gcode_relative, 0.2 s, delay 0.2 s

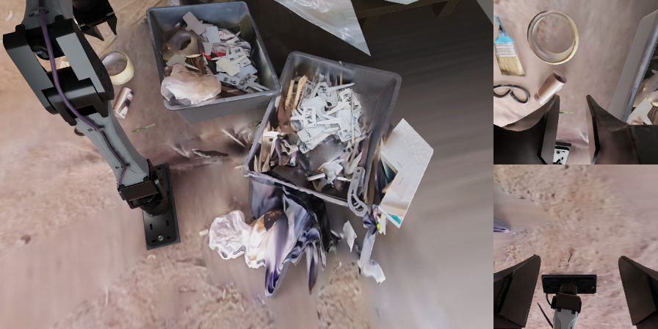R 277 -277 300, 45 0 -89, -2 -100 -2, 87. L -26 635 181, -6 38 -92, 97 23 3, 29. Camera 198 -13 772, 5 36 -93, 97 -22 -3

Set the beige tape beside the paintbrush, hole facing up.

M2
